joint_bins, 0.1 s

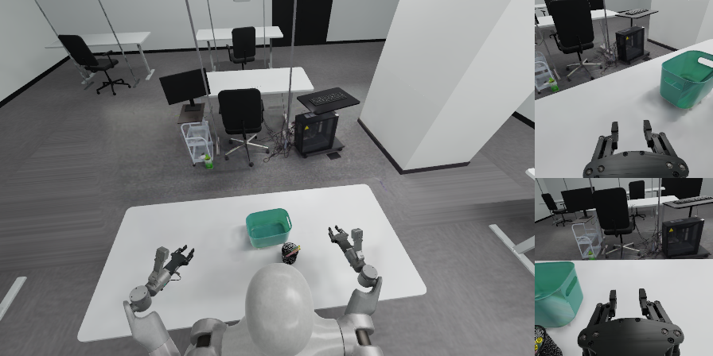R joints -7 -1 32 -123 0 36 48, 466 -303 218, 95 28 -16, 27 -96 -8, 31. L joints 19 27 -52 -116 -20 38 -65, 375 406 235, 87 -41 -29, -42 -91 2, 35. Camera -74 37 1202, 68 -1 -73, -3 -100 -1

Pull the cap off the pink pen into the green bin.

124 134 124 127 135 128 120 99 127 129 128 128 129 129 128 122
